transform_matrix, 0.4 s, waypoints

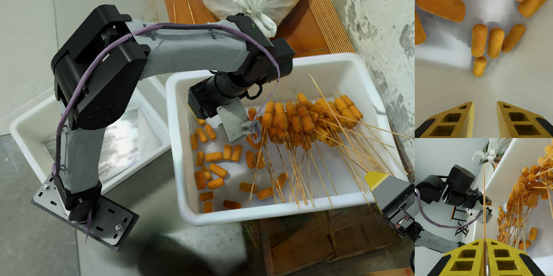R 235 -146 196, 44 88 -18, 27 -32 -91, 2. L 289 188 84, 1 39 -92, -90 41 16, 22. Camera -78 -16 802, 38 21 -90, 47 -88 0
right matrix: 0.856 0.267 0.443 0.235 -0.356 -0.317 0.879 -0.146 0.376 -0.910 -0.176 0.196; gripper: 0.002
left matrix: -0.444 -0.896 0.012 0.289 -0.823 0.413 0.389 0.188 -0.353 0.162 -0.921 0.084; gripper: 0.022

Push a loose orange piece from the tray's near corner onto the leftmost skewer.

right matrix: 0.856 0.267 0.443 0.235 -0.356 -0.317 0.879 -0.145 0.376 -0.910 -0.176 0.196; gripper: 0.000
left matrix: -0.691 -0.722 0.019 0.289 -0.660 0.642 0.389 0.192 -0.294 0.256 -0.921 0.047
